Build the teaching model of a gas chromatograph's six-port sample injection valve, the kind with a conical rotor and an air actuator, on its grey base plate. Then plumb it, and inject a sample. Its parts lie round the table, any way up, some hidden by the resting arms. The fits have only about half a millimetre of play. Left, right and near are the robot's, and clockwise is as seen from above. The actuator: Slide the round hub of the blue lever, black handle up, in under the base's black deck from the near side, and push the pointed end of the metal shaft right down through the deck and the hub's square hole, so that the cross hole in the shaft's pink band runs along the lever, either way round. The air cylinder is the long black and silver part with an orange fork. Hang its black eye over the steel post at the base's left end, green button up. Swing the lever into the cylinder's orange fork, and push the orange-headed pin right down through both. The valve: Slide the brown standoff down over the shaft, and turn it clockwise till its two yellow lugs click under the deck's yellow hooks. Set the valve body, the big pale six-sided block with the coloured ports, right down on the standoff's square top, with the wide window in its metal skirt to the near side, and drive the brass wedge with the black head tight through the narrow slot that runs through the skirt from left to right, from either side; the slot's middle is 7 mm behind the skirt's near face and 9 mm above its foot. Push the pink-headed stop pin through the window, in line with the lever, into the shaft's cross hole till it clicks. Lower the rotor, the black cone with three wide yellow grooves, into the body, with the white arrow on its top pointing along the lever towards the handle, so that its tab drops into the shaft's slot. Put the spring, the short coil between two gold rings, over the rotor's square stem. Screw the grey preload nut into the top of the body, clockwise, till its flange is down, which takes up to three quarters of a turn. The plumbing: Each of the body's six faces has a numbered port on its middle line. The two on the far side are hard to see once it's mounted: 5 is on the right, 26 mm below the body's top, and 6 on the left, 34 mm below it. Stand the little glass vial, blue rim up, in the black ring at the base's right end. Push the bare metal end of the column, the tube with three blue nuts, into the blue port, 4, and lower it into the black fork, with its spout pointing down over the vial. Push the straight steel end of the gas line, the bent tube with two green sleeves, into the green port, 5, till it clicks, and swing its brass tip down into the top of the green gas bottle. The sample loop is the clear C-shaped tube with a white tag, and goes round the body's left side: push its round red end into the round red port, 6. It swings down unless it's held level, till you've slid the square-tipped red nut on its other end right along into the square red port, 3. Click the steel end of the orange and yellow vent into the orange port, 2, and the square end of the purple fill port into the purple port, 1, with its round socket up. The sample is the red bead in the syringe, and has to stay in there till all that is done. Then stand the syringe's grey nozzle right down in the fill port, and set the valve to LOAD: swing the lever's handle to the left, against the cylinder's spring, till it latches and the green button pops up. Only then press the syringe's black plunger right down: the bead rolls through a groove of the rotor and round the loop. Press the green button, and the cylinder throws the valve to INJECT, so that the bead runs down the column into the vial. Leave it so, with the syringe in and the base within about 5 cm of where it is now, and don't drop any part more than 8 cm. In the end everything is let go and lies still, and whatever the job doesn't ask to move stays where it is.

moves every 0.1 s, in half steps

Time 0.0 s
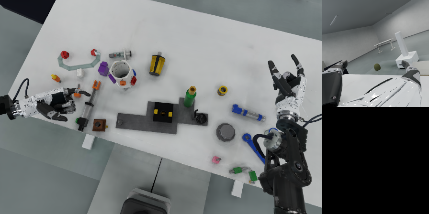C574 R582644326467479592584538539095e558616213 L435652298591469473539545580095e367598254

R503494482497492492494 L490490514509498509493
R507488464493486485494 L479480526518496517492
R523486437489478474487 L465464547533492529484
R527480422487472466489 L456460557540492537488
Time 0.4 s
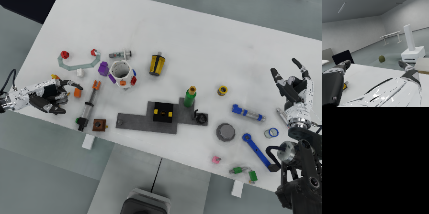C574 R582640318452488587582529549083e567614204 L430648304596488473529537588079e365592253

R534482405482466460493 L450466565543490541500e478448478
R532484394481462456500 L448478566545490542500e482460478
R537496401484466457500 L450504546533490537500
R534504411485470463500 L462502544532492532500
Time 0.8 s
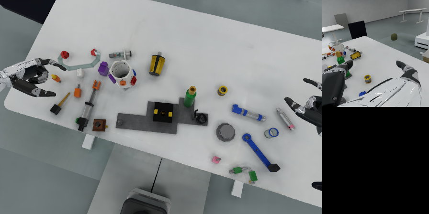C574 R586638301433512573574514566078e580604190 L421645315596519480517518597077e362584250

R524508427488474470500 L474500536525496523500
R520506439489478474500 L482498527518496517500
R516506454491484480500 L489498516509498509500
R514502466495488485500 L497496503
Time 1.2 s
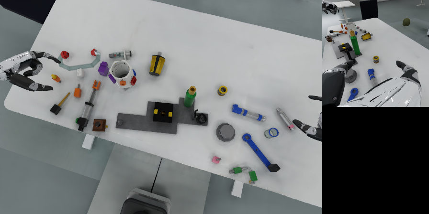C574 R589640288425532558563507577078e583597183 L417645321593534486513506599077e362582250

R507500483497494492500
R504498494
hold
hold
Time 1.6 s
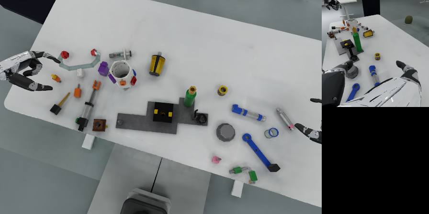C574 R590640286425534557562506578078e584596182 L417645321593534486513506599077e362582250

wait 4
R497506484501492489500
R493512466499484479500
R489520442499474466500
R484524427498468456500
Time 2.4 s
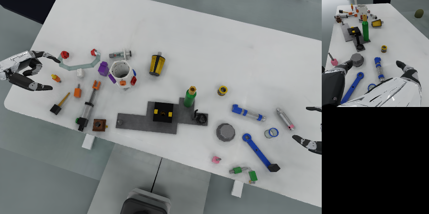C574 R587643278425548546549495587078e585593179 L417645321593534486513506599077e362582250

R484534419499462448480
R485538416499456441480
R486548420498452437476
R487548430499450435483
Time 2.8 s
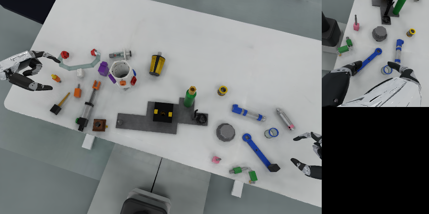C574 R584650264439575525517482597046e586587174 L417645321593534486513506599077e362582250

R489552442499450435493
R491552453500450437500
R493554466499454441500
R495554478501456445500
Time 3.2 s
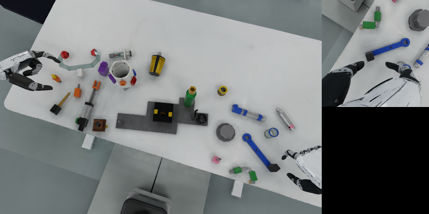C574 R583664253480598507468486594038e586584172 L417645321593534486513506599077e362582250

R497548491501462453500
R495542497500468462500
R494532500501476470500
R494526502501482478500
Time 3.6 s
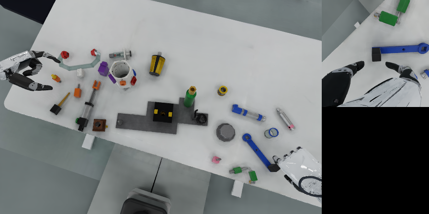C574 R583672251506600506447498585038e586585174 L417645321593534486513506599077e362582250

R496514501499490490500
R494504502
hold
hold
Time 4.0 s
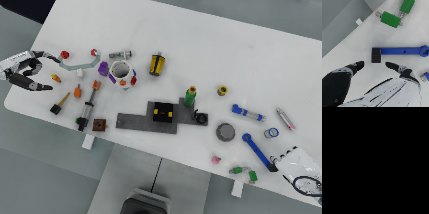C574 R583673251509599506445500583038e586585175 L417645321593534486513506599077e362582250

hold
R500518500
R501536502
R500542500
R498538501
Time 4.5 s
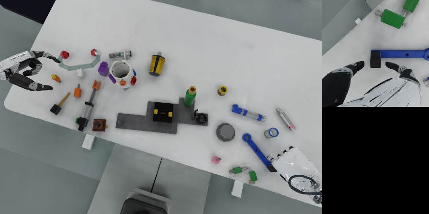C574 R583679252509599506445500583038e586589177 L417645321593534486513506599076e362582250

R499522498
R499508496
R501506497500502500486
R501508497500502500486
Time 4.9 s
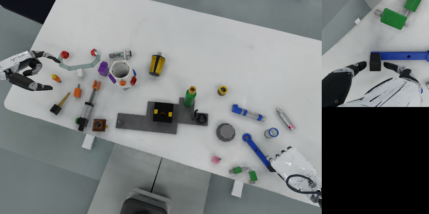C574 R583680252509599506445500584027e585591178 L417645321593534486513506599076e362582250

R499508498501500502473
R499504498500500500479
R499504496500500500486
R499504496498500501486
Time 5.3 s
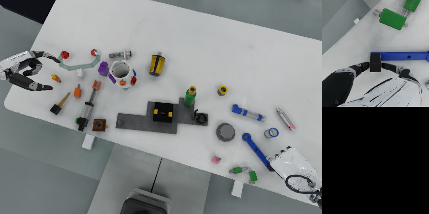C574 R583681253508599507445499584019e585591178 L417645321593534486513506599076e362582250

R501504496498500501486
R501484496
R501464497
R503452503
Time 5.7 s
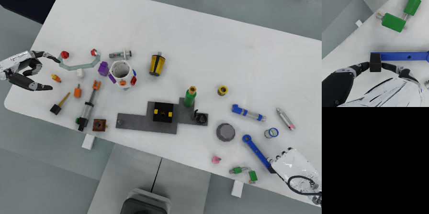C574 R582677251508600505445500583019e586589177 L417645321593534486513506599076e362582250

R504452507
R504472505
R504486505
R501494504
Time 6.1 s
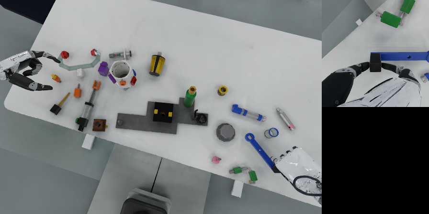C574 R583673252508600505445500583019e586586175 L417645321593534486513506599076e362582250

R501494504
R501494504
R501496504
R501496504
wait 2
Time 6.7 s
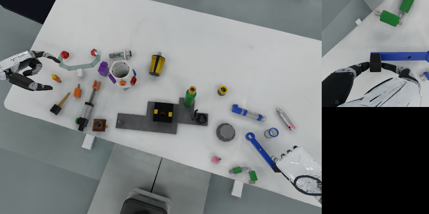C574 R583673252508599506445500583019e586585175 L417645321593534486513506599076e362582250

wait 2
R480482504500498500490
R463462508502494499490
R438438516502488499490
R424424519501486497490
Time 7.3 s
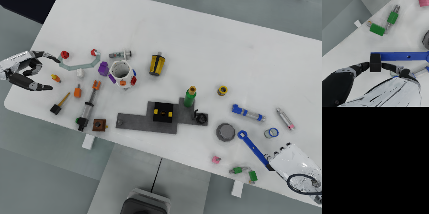C574 R573664254508599506441500580019e586582174 L417645321593534486513506599076e362582250

R402428528504484499490
R392440530504482499490
R379470530502480499490
R370490533502478499490
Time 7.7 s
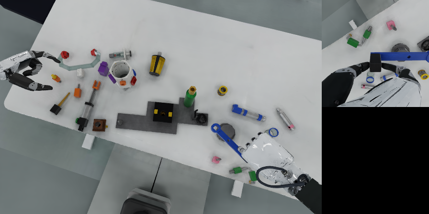C574 R552655260509599508432500573019e586581179 L417645321593534486513506599076e362582250

R367520531503476501490
R373542530503478501490
R387566521501482502490
R401574518501482502490
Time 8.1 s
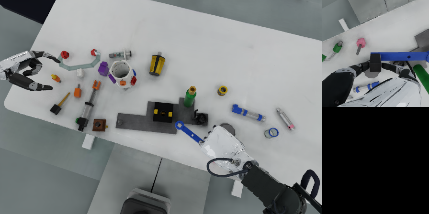C574 R532661266508599512423498564019e584590191 L417645321593534486513506599076e362582250

R421572509498486501490e470536567
R433562508498490501490e470524561
R461546511500494500490
R480546504
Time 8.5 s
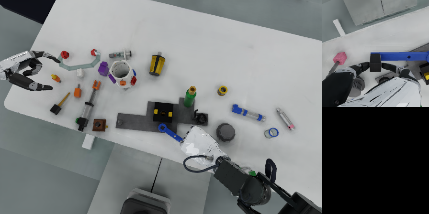C574 R520674268507599512419499559019e578597202 L417645321593534486513506599076e362582250

R495532497
R496514493e496498508
R497504497e500492506
hold
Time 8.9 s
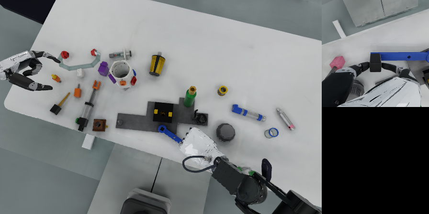C574 R519678268507599511419499559019e577598204 L417645321593534486513506599076e362582250

hold
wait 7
R499500504
R501500510
R500498513
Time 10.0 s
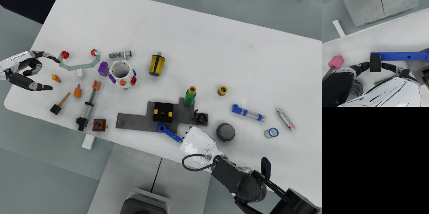C574 R519678269507599511419499559019e576598205 L417645321593534486513506599076e362582250

R501496515e496484518
R499494515e494480521
R501492516
R500492513
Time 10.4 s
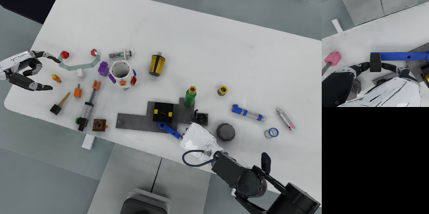C574 R519678271507599511419499559019e576596208 L417645321593534486513506599076e362582250

R501494510
R500494513
R500494513e494486515
R498496513e495486516
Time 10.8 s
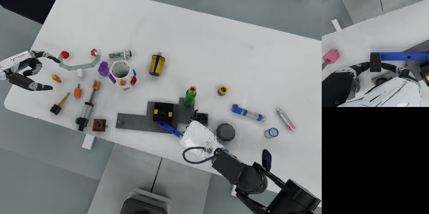C574 R520677272507599511419499559019e575595209 L417645321593534486513506599076e362582250

R501496515
R500496513
R500498513
R499498511
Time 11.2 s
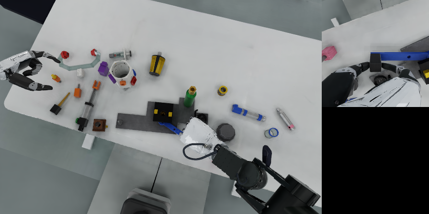C574 R520677275507599511419499558019e574594211 L417645321593534486513506599076e362582250

R500500500
R500500500
hold
hold
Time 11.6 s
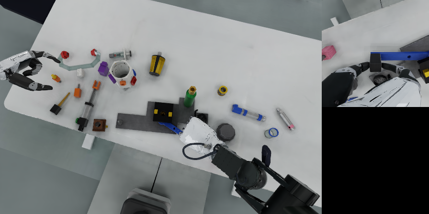C574 R520677275507599511419499558019e574594211 L417645321593534486513506599076e362582250

hold
R499498496
R500496494
R501496497
R501496504
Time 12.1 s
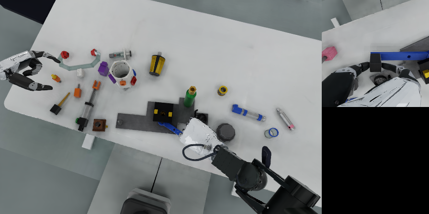C574 R520677274507599511419499558019e574594211 L417645321593534486513506599076e362582250

R503498508
R502496512
R499496515
R500500500
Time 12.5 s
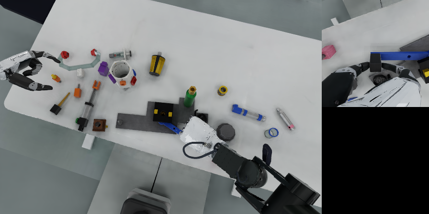C574 R520677275507599511419499558019e574594211 L417645321593534486513506599076e362582250

R500500500
hold
hold
hold
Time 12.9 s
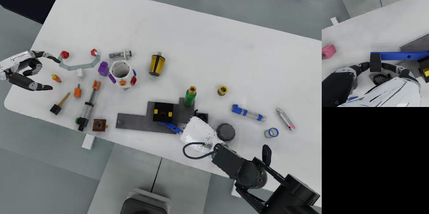C574 R520677275507599511419499559019e574594211 L417645321593534486513506599076e362582250

hold
R499496496
R498494494
R501494497
R503496501
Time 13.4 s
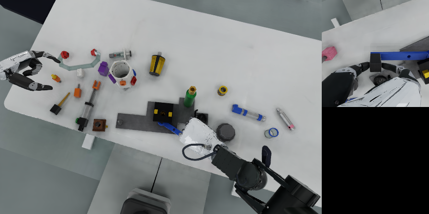C574 R519677274507599511419499558019e574594211 L417645321593534486513506599076e362582250

R503496503
R503496503
R500500500
R500500500
hold
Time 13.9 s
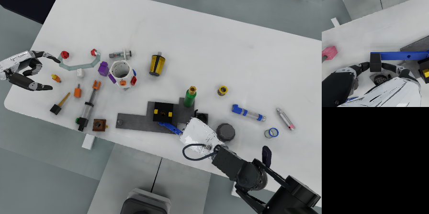C574 R520677274507599511419499558019e574594211 L417645321593534486513506599076e362582250

hold
R501500504
R501500508
R501500510
R499500509
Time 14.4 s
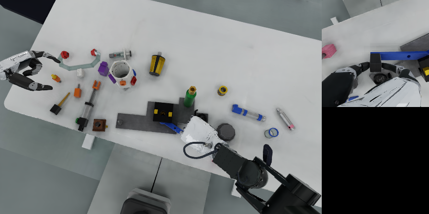C574 R520677276507599511419499559019e574594211 L417645321593534486513506599076e362582250

R499500511
R500502513
R499502515
R499502515e490494516
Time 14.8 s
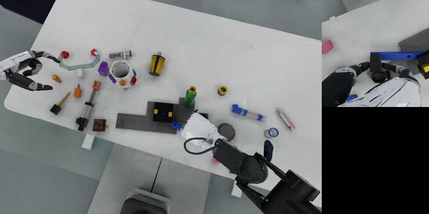C574 R520677278507599511419499559019e573594212 L417645321593534486513506599076e362582250

R499502511e492492513
R502500512
R501502510
R500502506
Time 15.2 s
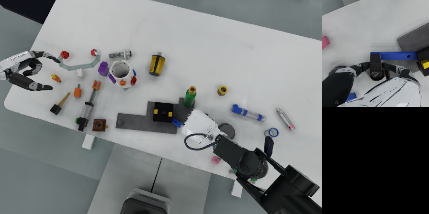C574 R521677281507599511419499559019e572593214 L417645321593534486513506599076e362582250

hold
hold
hold
R500502500498500501514
R500502500498500501511
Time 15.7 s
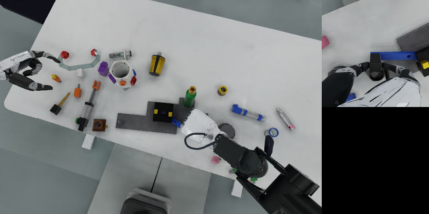C574 R521677281506599511419499559019e571593215 L417645321593534486513506599076e362582250

R500502500499500498509
hold
hold
hold
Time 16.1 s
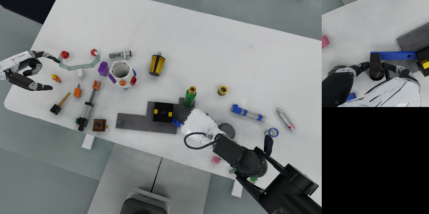C574 R521677281507599511419499559019e571593215 L417645321593534486513506599076e362582250

R499496498500500500526
R499492498500500500526
R502494499500500500514
R503498501500500500505
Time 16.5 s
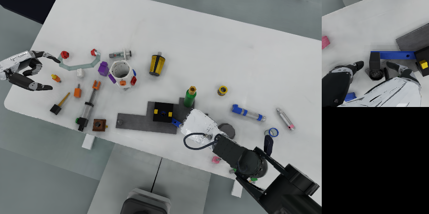C574 R520676281507599511419499558041e572592215 L417645321593534486513506599076e362582250

R500480500
R499460498
R502448499
R504448499
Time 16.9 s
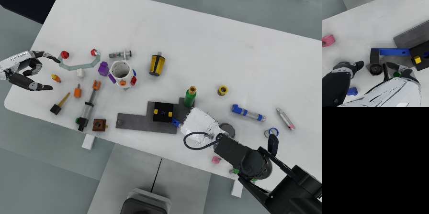C574 R520670280507599510419499558041e573589214 L417645321593534486513506599076e362582250

R503466501
R503488503
hold
hold
R522492501501514504500
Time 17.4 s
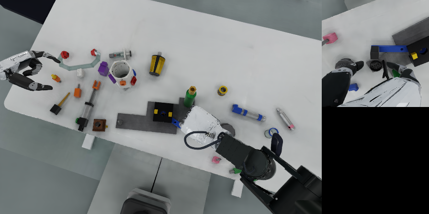C574 R520666280506599511420499559041e575586212 L417645321593534486513506599076e362582250

R541486503502526506500
R570482502501540508500
R589478500500552513500
R614480502501568516496
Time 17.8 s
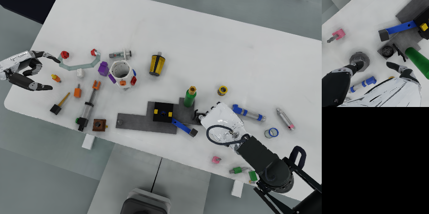C574 R534661282501599511443491582041e580585204 L417645321593534486513506599076e362582250

R631484501502576518500
R643500499500582519494
R643510499501584521495
R643526499501584521500
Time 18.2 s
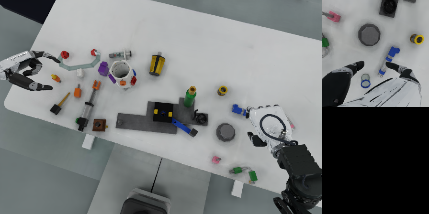C574 R559660283494599514492486599039e583586194 L417645321593534486513506599076e362582250

R641534500503584520500
R628546498502578518500
R613552498500570519500
R595556500499560517500
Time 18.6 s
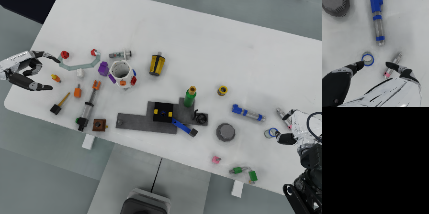C574 R589668283490597521554488583039e582593194 L417645321593534486513506599076e362582250

R583554502500552513500
R564550502501542510500
R553544501501536510500
R539534502501528508500
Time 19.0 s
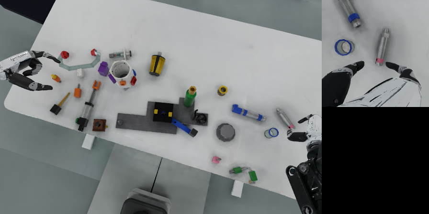C574 R602676284489596525576491565039e579600198 L417645321593534486513506599076e362582250

R528526501500520506500
R513514500499510504500
R501508497
R497504499
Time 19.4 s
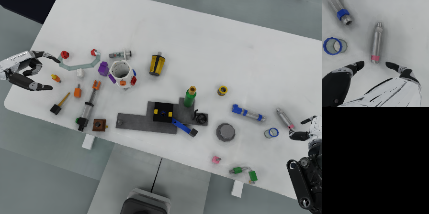C574 R606679284489596526581493558039e577602201 L417645321593534486513506599076e362582250

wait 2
R497518503501500497500
R494532508
R491540509
R492536509
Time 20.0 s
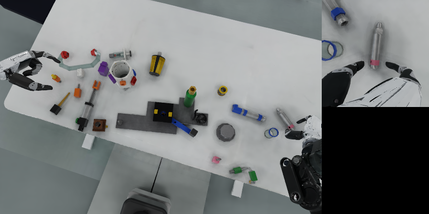C574 R605684286490596527581492558039e573606204 L417645321593534486513506599076e362582250

R495520504
R496508501
R500506500499500498485
R498508501499500498485
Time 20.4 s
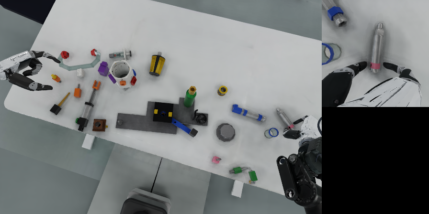C574 R605686286490596527581492558029e572608205 L417645321593534486513506599076e362582250

R498506501500500500475
R500502500500500500481
R501502497499500498488
R499502498499500498488
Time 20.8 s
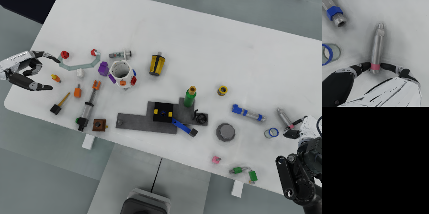C574 R605687286491596527581492558017e571608205 L417645321593534486513506599076e362582250

R499502498500500500488
R500482500
R500462500
R507450502
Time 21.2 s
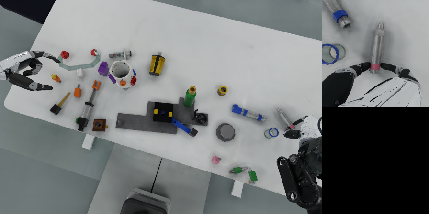C574 R603683286490596526581493558017e573606204 L417645321593534486513506599076e362582250

R508452504
R507470502
R505484503
R505492503
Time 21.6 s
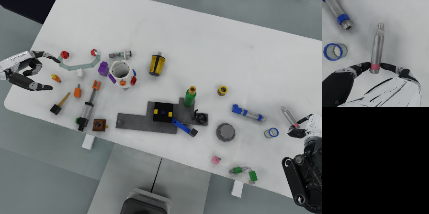C574 R604679286490596526581492558017e575603202 L417645321593534486513506599076e362582250

R503494503
R503494503
R503494503
R503496503
R503496501
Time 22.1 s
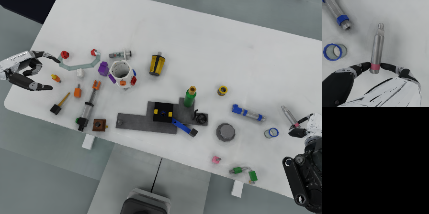C574 R604679286490596527581492558017e575603203 L417645321593534486513506599076e362582250

hold
hold
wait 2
R490490516509500508490
R481480532517502513490
